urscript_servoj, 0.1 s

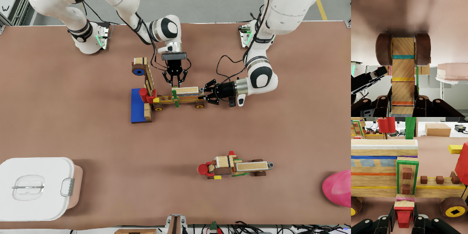R joints 43 39 34 -118 -104 108 145, 337 11 63, 86 5 -50, 7 -100 2, 31. L joints -36 27 13 -139 -113 106 -16, 395 137 96, 5 -97 -26, 100 5 0, 32. Camera 830 28 933, -35 -2 -94, 0 100 -2
servoj([0.7465, 0.6855, 0.5902, -2.0651, -1.8092, 1.8867, 2.5296]) # right
rq_move(167) # right
servoj([-0.6233, 0.4750, 0.2274, -2.4325, -1.9676, 1.8487, -0.2750]) # left
rq_move(163) # left

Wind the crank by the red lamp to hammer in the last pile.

servoj([0.7478, 0.6834, 0.5892, -2.0678, -1.8081, 1.8854, 2.5323]) # right
rq_move(72) # right
servoj([-0.6186, 0.4730, 0.2334, -2.4414, -1.9603, 1.8470, -0.2722]) # left
rq_move(254) # left
